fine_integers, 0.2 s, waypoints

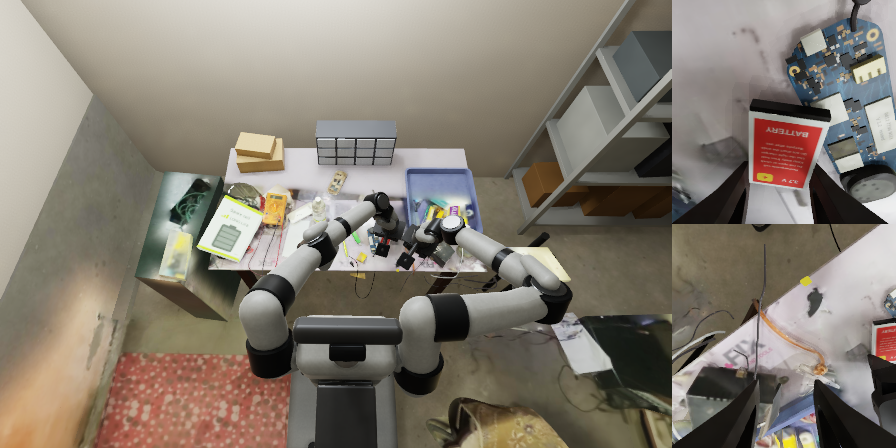R 351 -233 113, 0 0 -100, 60 80 0, 33. L 454 -159 13, 9 -4 -99, 31 95 -1, 36. Camera -122 11 1205, 46 1 -89, 1 -100 -1
35065,-23324,11272,9889,29802,60,3348,45428,-15874,1328,4797,30044,-374,3585

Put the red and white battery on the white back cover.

35957,-21844,10988,9663,29881,67,3440,45797,-14862,4097,4704,29905,-271,2362
